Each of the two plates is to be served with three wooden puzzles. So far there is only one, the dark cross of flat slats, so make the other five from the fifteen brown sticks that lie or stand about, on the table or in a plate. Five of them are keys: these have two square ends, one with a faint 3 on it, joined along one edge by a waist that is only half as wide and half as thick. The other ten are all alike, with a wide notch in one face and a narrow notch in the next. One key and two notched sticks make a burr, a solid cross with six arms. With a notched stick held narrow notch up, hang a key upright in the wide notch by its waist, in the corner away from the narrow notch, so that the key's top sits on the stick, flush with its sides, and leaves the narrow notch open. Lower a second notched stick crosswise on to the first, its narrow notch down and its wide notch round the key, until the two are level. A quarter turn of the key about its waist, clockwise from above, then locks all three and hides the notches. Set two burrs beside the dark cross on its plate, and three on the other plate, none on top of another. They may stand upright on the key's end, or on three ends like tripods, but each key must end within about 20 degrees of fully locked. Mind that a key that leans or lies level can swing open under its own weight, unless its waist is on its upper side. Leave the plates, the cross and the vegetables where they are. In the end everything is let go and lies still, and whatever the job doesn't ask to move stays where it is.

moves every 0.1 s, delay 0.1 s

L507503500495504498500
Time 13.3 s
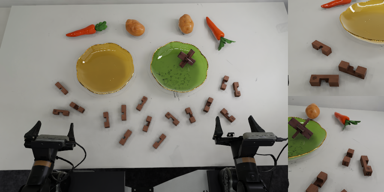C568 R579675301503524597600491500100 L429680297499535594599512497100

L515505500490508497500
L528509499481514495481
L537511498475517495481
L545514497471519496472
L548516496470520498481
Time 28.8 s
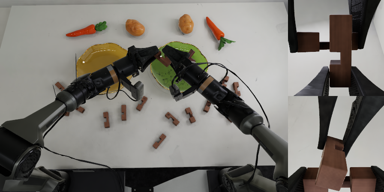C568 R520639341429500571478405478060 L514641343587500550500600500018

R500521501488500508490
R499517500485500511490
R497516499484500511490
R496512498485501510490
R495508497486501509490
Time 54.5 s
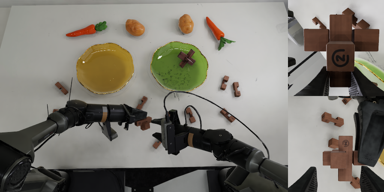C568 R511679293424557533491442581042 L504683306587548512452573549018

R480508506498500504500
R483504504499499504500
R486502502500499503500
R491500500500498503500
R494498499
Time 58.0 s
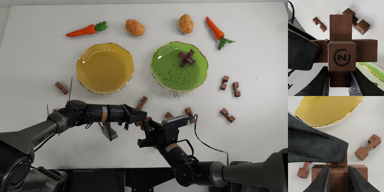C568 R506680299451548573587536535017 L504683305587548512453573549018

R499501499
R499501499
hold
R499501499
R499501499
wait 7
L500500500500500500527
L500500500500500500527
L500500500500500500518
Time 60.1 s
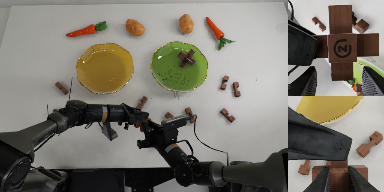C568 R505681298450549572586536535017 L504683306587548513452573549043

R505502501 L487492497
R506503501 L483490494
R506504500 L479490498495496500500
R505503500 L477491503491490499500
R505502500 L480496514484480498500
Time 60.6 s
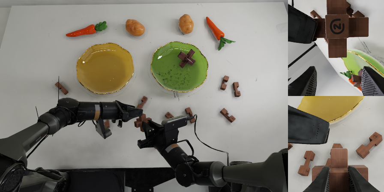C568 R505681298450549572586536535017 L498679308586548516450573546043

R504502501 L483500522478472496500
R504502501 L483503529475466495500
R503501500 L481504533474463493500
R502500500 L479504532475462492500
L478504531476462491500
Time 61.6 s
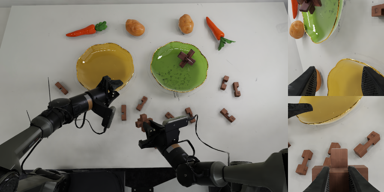C568 R506682298450549572586536535017 L480680331561555557472582450043

L471505516480463484500
L470505514481462483500
L470505512482462483500
R490500507497500502490 L469506512483462483500
R479500514494499505490 L468506514484462483500
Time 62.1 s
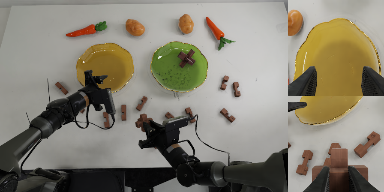C568 R506681299451549572586536535017 L467683338537562569529563428043

R464499528489497507490 L466507514486461483500
R453499538486495507490 L464510514486460484500
R458501549485494505490 L463513512486460484500
R466502557486495503490 L463514510486460485500
R483506562486496500490 L463514506488459485500
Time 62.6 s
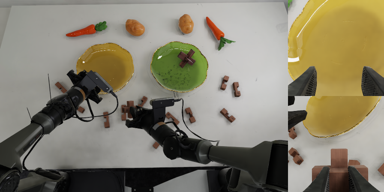C568 R494680314445554564582549530017 L455686342515569571573542445043

R495508564487497497490 L463515503489459485500
R503508561487494493490 L463514500490458485500
R505507557488490489490 L463513498491458486500
R512507550489488484490 L465513495493458487500
R520508545489489479490 L466513492493457487500
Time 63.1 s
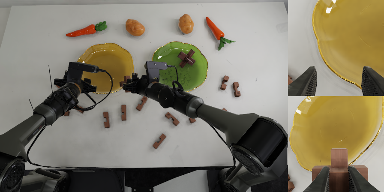C568 R492682342444568548583548528017 L439691343488578561599516499043

R534510542490492476490 L468513489494457488500
R544509540491496475490 L469512487495457489500
R555508538492501475490 L471513484496456490500
R560507536493504475490 L471513482496456491500
R564507533493507476490 L475522487497465494500
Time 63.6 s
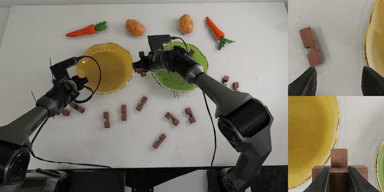C568 R505683358464585538592526530017 L429695339471584545586502551043

R566508531493509477490 L479530493498475496500
R553521522495508482490 L487524497499486499500
R537533514496506488490 L492512499499495500500
R520535507497504493490 L496505499
R510532503498502497490 L497504499
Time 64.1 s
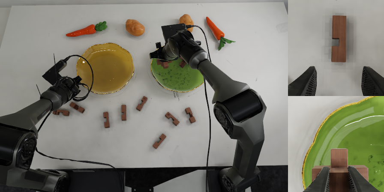C568 R525689368489593536597503522017 L423702336464587534567499574043

R506521502 L499504499
R504511502 L499504499
R504506502 L499503498
R505504502 L499502498
R505504501 L499502499
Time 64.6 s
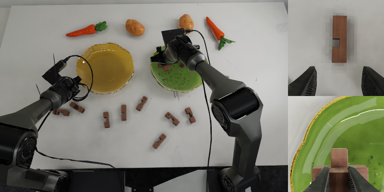C568 R526695368490593535598502522017 L423702336464587533568500574043

R505505501
R504504501
R503503500
R502502500
hold
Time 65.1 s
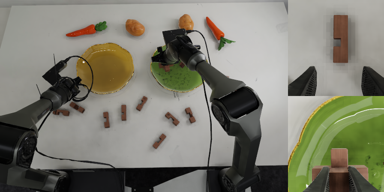C568 R527696368491593535598502521018 L423703336464587533568501573043

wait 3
R500503500
R500506500
R499508500
R499508500
R499507501
R499507501
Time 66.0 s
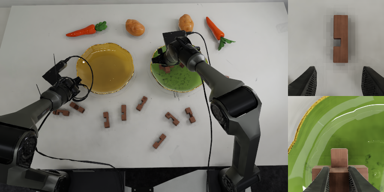C568 R527698368491594534598502521018 L423703336464587533568501573043

R499507501
R499508501
R500500500
R500500500
hold
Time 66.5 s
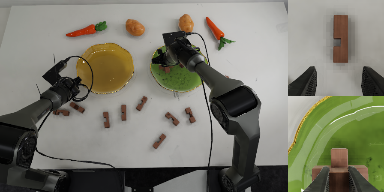C568 R527699369491593535598502521018 L423703336464587533568501573043

hold
R500501499500500500525
R500501499500500500525
R500501499500500500518
hold
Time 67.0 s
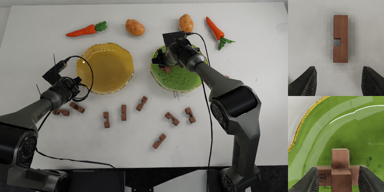C568 R527699369491593535598502521040 L423703336464587533568501573043

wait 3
R500494500
R500489499
R501480497
R501471495
R504464491501499505500
R505460489502498509500
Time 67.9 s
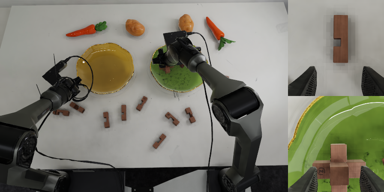C568 R528696367491593535598501521042 L423703336464587533568501573043

R521475486508501517500
R535493484513504522500
R550502485519513519500
R558501488524520514500
R563498485524525504500
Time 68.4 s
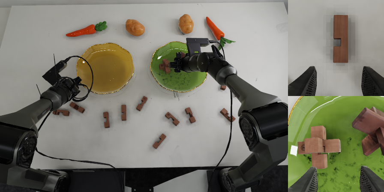C568 R541692360474584547597521514042 L423703336464587533568501573043

R568497482522528497500
R558496481516525494500
R548498481509520492500
R555502473504522488500
R563511462500523485500
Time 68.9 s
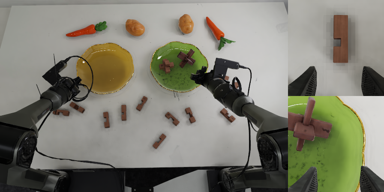C568 R565694351497572570598517486042 L423703336464587533568501573043

R569517454497524483500
R550519471498516488500
R529519489499509493500
R511512501501503498500
R503507502
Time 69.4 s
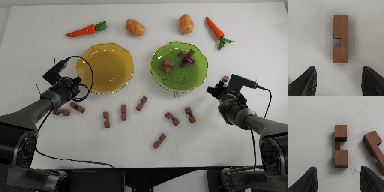C568 R586701339526571565593500463042 L423703336464587533568501573043

R501502501
hold
R501502500
hold
hold
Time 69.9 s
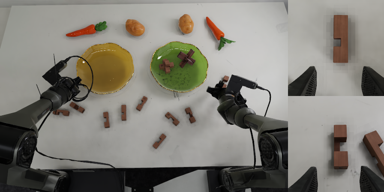C568 R586702339526571566593500463042 L423703336464587533568501573043

hold
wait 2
R502507503501500500492 L498507502500500500491
R504514507502500500492 L496515504500500500491
R505519510 L495521506
R505520511503500500500 L495523507499500499500
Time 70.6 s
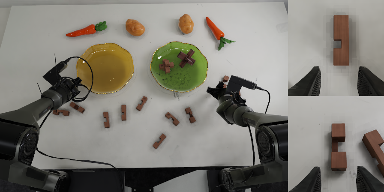C568 R587705340526571566593500463035 L422705337463587533569501573035

R504515512504500500500 L497520506
R502509515504500501500 L497517505
R501505513503500501500 L499511504
R500502512 L499508503
R500499509 L499504501
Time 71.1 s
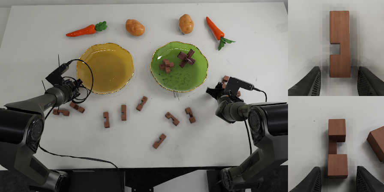C568 R588712344526570567593501463034 L420713339465588533569501572035

R500497507
R500496506503500500474 L500501500501499499475
R500496506502500500474 L500501500501499499475
R500496506502500500487 L500501499500499500487
R500497504501500500492 L500501499500500500492
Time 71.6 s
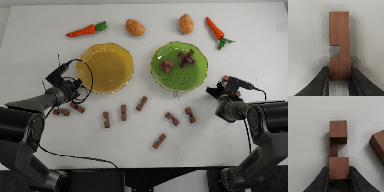C568 R589712345526569568593502463017 L420714339465587533569501572017

R500498502501500500492 L500501499500500500492
R500499501500500500492 L501501499500500500492
L501488500
L501476500500501500490
L510465505501514501490
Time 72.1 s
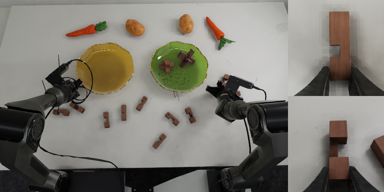C568 R589712345526568568593502463017 L420713339465588533569501572017

L519456512504525502490
L528457518506535504490
L535462520508541505490
L540465519510543507490
L541466516512544508490
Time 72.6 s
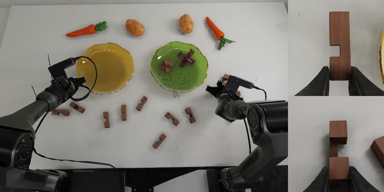C568 R589712346526568568593502463017 L428700342477585547591502542017

R500489498 L541464512514543510490
R500477497499501501490 L540462511515543512490
R485466504503505514490 L541460509517542513490
R470462511506508526490 L541458507519541514490
R457464515507510536490 L543460507520540515490
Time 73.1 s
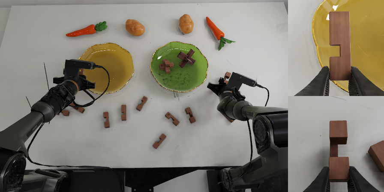C568 R587704346524569568591509460017 L443689347500574567598514485017

R451468516507511540490 L544461509521539516490
R448469513504512542490 L548465511522539517490
R448467511502512542490 L552467511522538517490
R447464507499511541490 L554466511525537517490
R448462503497511542490 L554466512526536516490
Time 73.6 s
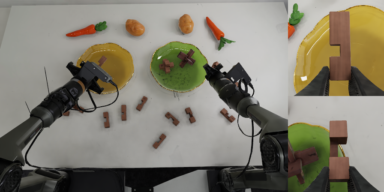C568 R569691352498570571564556447017 L460678349525559576571543444017

R451459502496511541490 L552466510527534516490
R466470500496509528490 L537473507520523510490
R467468500495509527490 L537473504521523510490
R465460500495510530490 L541471502524525511490
R460449502494512537490 L548467500529529513490
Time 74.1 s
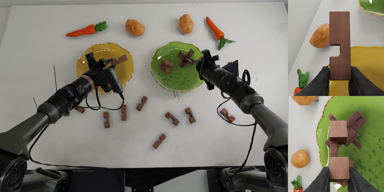C568 R552676355475566570517575436017 L478671352548544576531572438017

R458443499493512539490 L551465496533530514490
R457441496491511540490 L550464493535529514490
R457440491489510540490 L548464490536528513490
R458439487488508540490 L547463488537527511490
R456443477486506539490 L545463485539525510490
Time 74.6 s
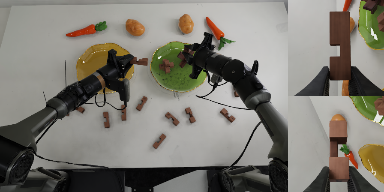C568 R538654355456556570471565430017 L495662350568528568496594466017

R455447469485504538490 L544463482540524509490
R461474463488502526490 L536467483535520506490
R469499462493501515490 L529471485530516504490
R482509473496500506490 L518478490520510501490
R492509487498501503490 L511483495512505499490
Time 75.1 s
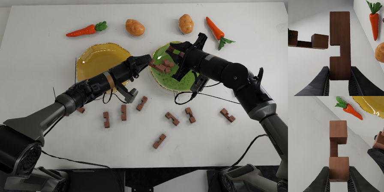C568 R523641343440547565447538424017 L509654344584511553480597512017

R498502496 L506486498506502498490
R499499498 L505488500504501498490
R499500497 L504488500503501498490
R499500497 L503488501503501497490
R499500498 L503489501502501498490
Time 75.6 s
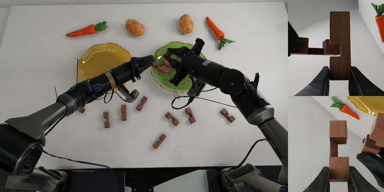C568 R522642342440546565446537424017 L511652343586508551480596518017

L502492500
L501496500
hold
hold
hold
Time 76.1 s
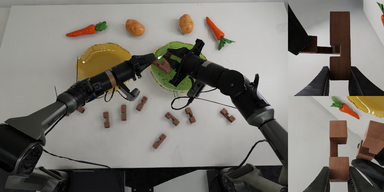C568 R522642341440546565446536424017 L511650343586506551482596520017

R497504495500500498490
R495507490500501496490
R495507489500501496490
R497506492500500497490
R498508497
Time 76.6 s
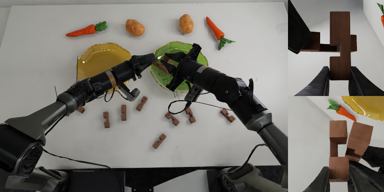C568 R520644338441548565446537424017 L511650343586506550482596519017

R497510500499499500490
R498516503
R499521505498500500490
R498518505493497502490
R496513503488494505490
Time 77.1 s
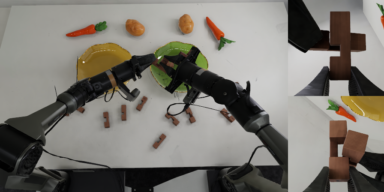C568 R519647338441547565445536425017 L511650343586507551481596519017

R497510502485494506490 L500498499
R497507501484494507490 L500497499
R496505499484495507490 L500496499
R495503498484495507490 L500497499
R494501496487495505490 L500497499
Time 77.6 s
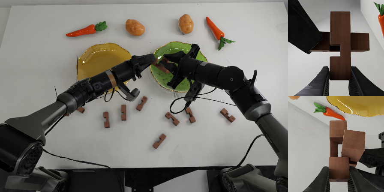C568 R519647339432551554446516417017 L511651343586507551481596519017

R495500494490496502490 L500498499
R495502490493497501490
R495504487495498500490
R497505489497498500490
R501505490
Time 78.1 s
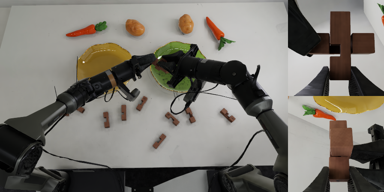C568 R518646337430552549447508416017 L511650343586506550482596520017

R505506492499499500490
R508507492 L500502501
R504506495 L499502501
R500504499498499500490 L499502501
R499504500 L499502501
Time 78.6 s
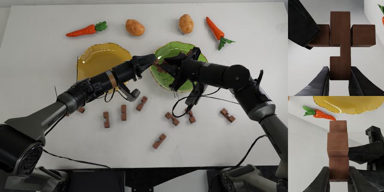C568 R519647335430551550446508416017 L512650342587506550482596520017

R499503500 L499502501
R499504499 L499502501
R498504499 L499502501
R498504499 L499502501
R499504499
R499504499
R499503499
R499502499
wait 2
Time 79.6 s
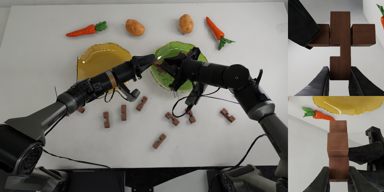C568 R519647335430552549447507416017 L512650342586506550482596520017

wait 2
R499500501
R498499503
R498499503500500501526
R499500502500500501526
R500499502500500501518 L502500499
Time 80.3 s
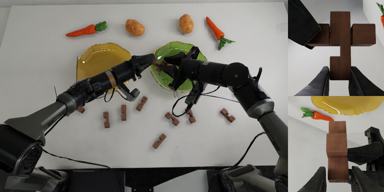C568 R519647336429553547447506415032 L511650343586506551482596519017

R500498503 L502500499
R501497504 L502500499
R502496504
R502497504
R506495500
